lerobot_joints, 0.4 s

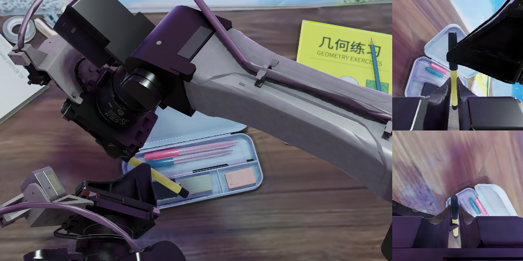R joints 54 116 100 -50 -14 -8, 240 76 113, 4 47 -88, 91 -39 -16, 12. L joints -78 87 30 8 -71 -106, 210 44 92, 97 -1 -25, 21 -53 83, 8. Camera 1 11 699, 41 -7 -91, -4 -100 6
{"right_j1.pos": 53.5, "right_j2.pos": 115.5, "right_j3.pos": 99.7, "right_j4.pos": -49.6, "right_j5.pos": -13.9, "right_j6.pos": -7.8, "right_grip.pos": 14, "left_j1.pos": -77.9, "left_j2.pos": 86.7, "left_j3.pos": 30.3, "left_j4.pos": 7.8, "left_j5.pos": -70.5, "left_j6.pos": -105.7, "left_grip.pos": 10}

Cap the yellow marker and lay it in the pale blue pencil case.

{"right_j1.pos": 53.2, "right_j2.pos": 117.9, "right_j3.pos": 103.6, "right_j4.pos": -51.3, "right_j5.pos": -13.0, "right_j6.pos": -5.7, "right_grip.pos": 0, "left_j1.pos": -79.0, "left_j2.pos": 90.0, "left_j3.pos": 32.6, "left_j4.pos": 5.7, "left_j5.pos": -71.3, "left_j6.pos": -105.9, "left_grip.pos": 0}
